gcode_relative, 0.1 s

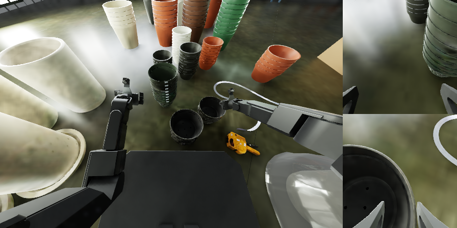R 666 -362 171, 66 16 -73, 24 -97 1, 40. L 612 263 330, 85 7 -52, 0 -99 -14, 99. Base. Camera 218 24 768, 50 1 -86, 1 -100 -1

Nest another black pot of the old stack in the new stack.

T1 G91 G1 X-5.8 Y2.7 Z19.3 A-0.4 B-0.5 C-0.9 S41.6
T2 G91 G1 X0.0 Y0.0 Z0.0 A0.0 B0.0 C0.0 S99.2
